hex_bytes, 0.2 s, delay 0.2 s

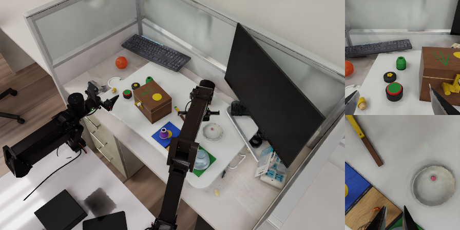R 112 958 703, 0 97 26, 100 1 -2, 21. L -287 936 849, 67 7 74, 74 -3 -67, 87. Camera 1063, 0 79 61, 100 0 0

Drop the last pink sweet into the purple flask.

81E9018D67CB80E8E8BD4800800800800800800000
